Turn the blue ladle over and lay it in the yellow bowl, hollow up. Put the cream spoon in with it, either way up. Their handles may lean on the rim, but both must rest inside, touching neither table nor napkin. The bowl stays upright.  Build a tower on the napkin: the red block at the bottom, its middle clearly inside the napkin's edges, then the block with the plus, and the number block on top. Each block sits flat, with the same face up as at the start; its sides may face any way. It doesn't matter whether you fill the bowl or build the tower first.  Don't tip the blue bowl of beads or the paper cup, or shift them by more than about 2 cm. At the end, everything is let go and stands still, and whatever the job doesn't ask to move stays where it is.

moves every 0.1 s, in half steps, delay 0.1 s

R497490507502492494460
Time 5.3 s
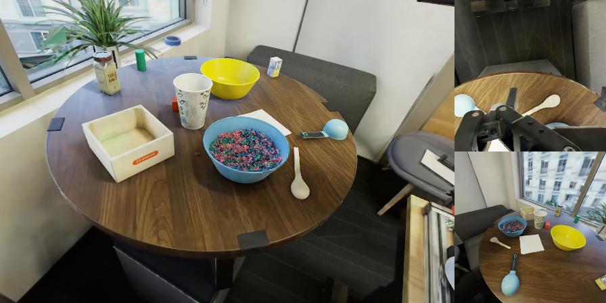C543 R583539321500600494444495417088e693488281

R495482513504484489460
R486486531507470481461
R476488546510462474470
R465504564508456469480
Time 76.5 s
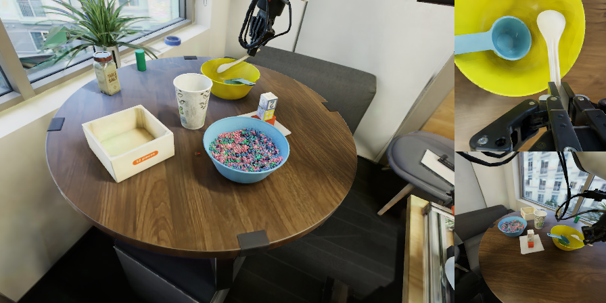C543 R526577442475597493473500596009e615507350

R507524488
R507518488
R505518487
R505518487
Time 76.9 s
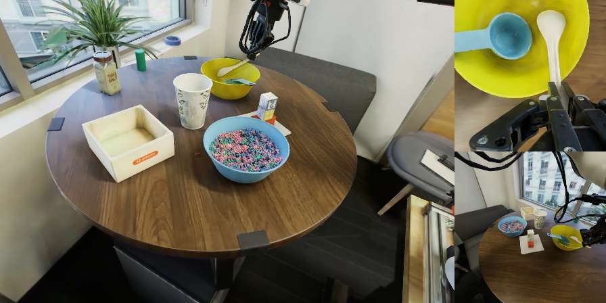C543 R527579442475597493473500596009e615507350

R505518487
R504514489
R504510489
R504506489
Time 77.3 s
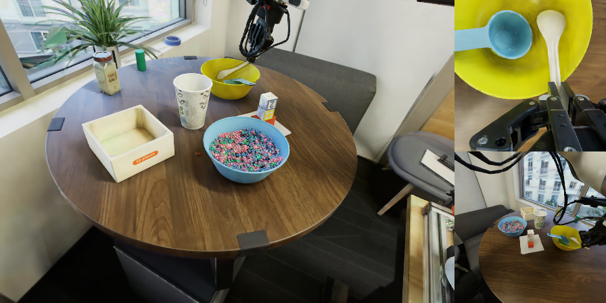C543 R527581442475597493473500596009e615507350

R504504489
R504504489499496504517
R504504489499496504517
R504502489497496503517
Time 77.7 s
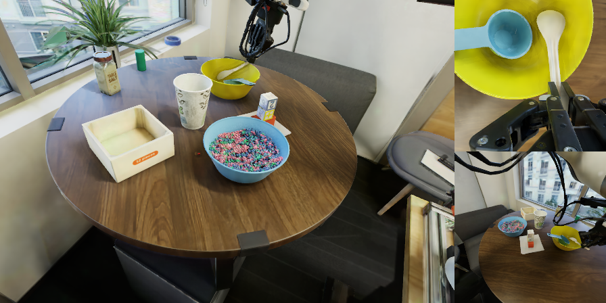C543 R527582442475597493472500596018e615507350

R504498489497498501509
R505494491
R507494494
R507494494
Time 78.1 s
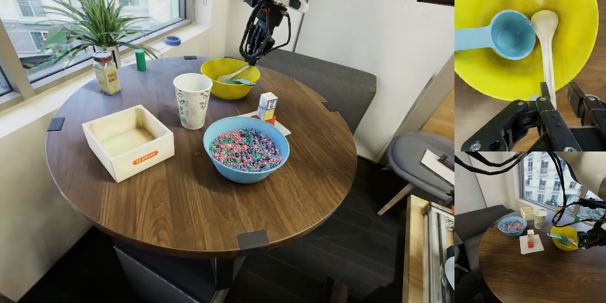C543 R527582441474596492471500596027e615507350

R503496497
R503500499
hold
hold
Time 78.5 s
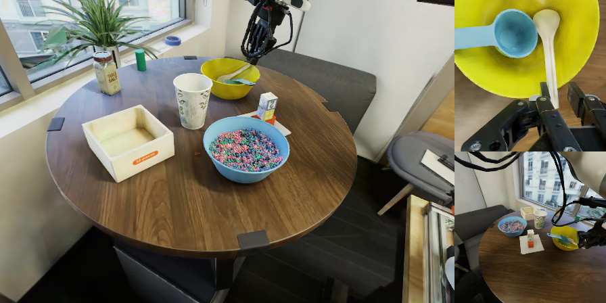C543 R528581440474596492471500596027e616506349

hold
hold
hold
hold
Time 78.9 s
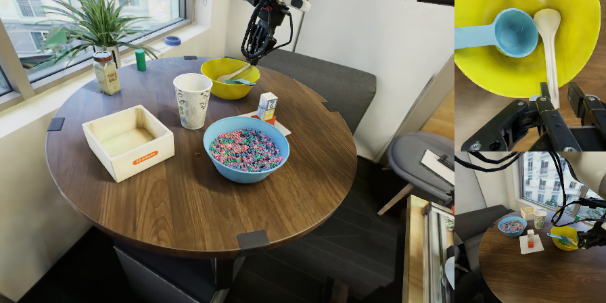C543 R527581440474596492471500596027e616506349

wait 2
R499480502
R502462501
R509432499500500500540
R514406497500500500540
R527388491500500500540
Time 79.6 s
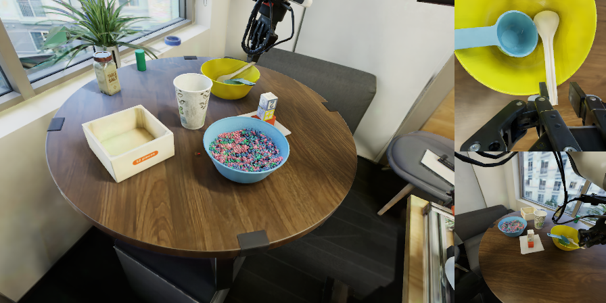C543 R529573440474596492470500595042e617503348

R537378487500502500540
R541382482498502499540
R542388480499502497532
R529424486499504497523
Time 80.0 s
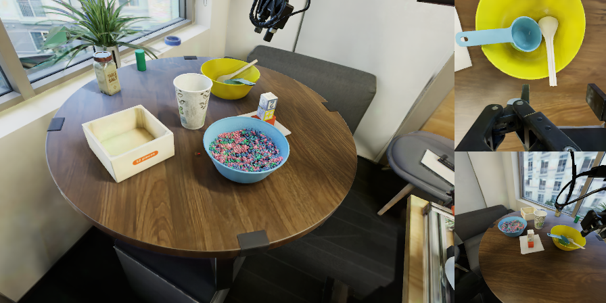C543 R534556437473596492469500595077e621499345

R517460494499504497515
R510488502500504496506
R507502505500504496500
R506504507500504496500
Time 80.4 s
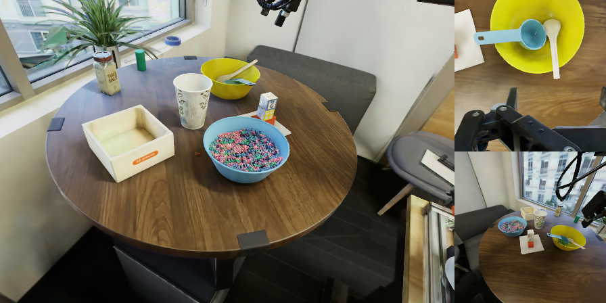C543 R535552436472596492469500595088e622497344

R506504507500504496500
R503504508
R502502507
R498500506
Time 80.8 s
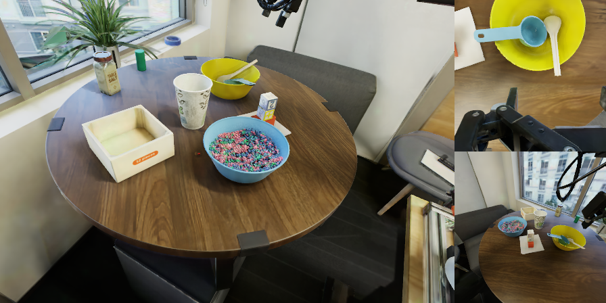C543 R536553436474596492471500596088e622497344

R496498505
R497498503
R497498503
hold
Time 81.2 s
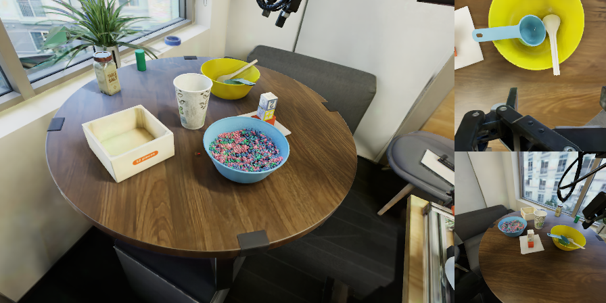C543 R535553437474596492471500596088e622498344

hold
hold
hold
hold
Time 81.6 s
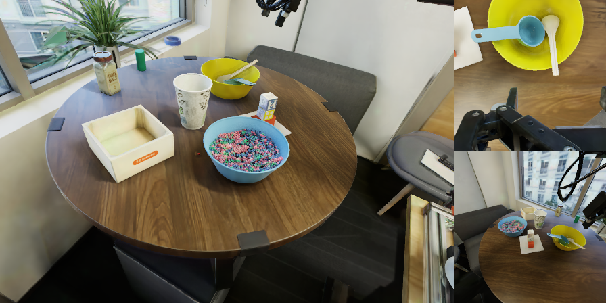C543 R535553437474596492471500596088e622498345

hold
hold
hold
hold
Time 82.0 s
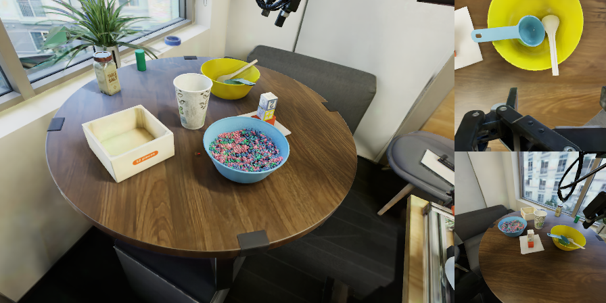C543 R535553437474596492471500596088e622498345

hold
hold
hold
hold
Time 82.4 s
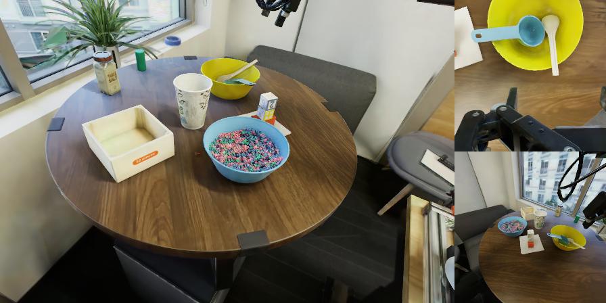C543 R535553437474596492471500596088e622498345

hold
hold
